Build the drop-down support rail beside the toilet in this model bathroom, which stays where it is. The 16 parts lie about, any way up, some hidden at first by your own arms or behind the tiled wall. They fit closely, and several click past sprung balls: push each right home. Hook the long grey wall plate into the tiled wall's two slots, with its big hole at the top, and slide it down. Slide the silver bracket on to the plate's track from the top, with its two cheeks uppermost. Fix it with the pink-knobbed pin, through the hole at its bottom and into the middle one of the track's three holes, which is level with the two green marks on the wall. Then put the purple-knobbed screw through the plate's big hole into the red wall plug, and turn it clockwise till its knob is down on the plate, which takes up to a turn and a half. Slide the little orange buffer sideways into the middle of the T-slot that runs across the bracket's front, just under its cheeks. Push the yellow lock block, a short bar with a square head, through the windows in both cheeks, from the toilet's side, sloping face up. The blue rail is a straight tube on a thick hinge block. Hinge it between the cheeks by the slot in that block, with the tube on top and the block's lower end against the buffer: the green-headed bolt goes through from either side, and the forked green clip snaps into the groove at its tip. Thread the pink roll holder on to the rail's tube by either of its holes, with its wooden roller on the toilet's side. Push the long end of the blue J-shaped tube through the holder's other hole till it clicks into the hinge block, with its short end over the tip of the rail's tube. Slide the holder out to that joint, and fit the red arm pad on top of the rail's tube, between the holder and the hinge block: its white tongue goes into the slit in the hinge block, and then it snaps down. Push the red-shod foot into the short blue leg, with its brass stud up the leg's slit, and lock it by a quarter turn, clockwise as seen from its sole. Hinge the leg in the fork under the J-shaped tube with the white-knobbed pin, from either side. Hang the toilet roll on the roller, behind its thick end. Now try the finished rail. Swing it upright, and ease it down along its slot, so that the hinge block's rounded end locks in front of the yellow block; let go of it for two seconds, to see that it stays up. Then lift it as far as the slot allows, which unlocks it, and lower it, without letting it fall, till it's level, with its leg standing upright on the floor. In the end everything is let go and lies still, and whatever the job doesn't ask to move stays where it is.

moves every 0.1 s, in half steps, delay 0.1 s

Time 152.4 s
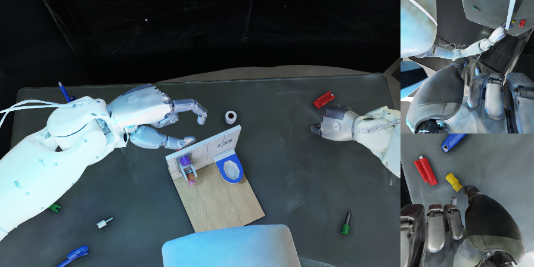C571 R598752340519590538590500456029e619651260 L497665309581556480542469585028e402641237

Re485484515 L380512520494464501500
Re482480519 L380514514495466506500
L379516507495466512500
L379518501495468516500
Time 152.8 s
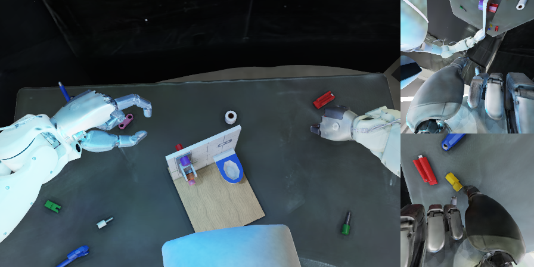C571 R598753340519590538590499456029e617649263 L472667313582557499519474595028e395644220

R498498502 L396526495498472518500
R500498502e482484517 L413534490498476522500
R498498504e478482518 L450536494499488514500
R500496504 L480532496499496506500
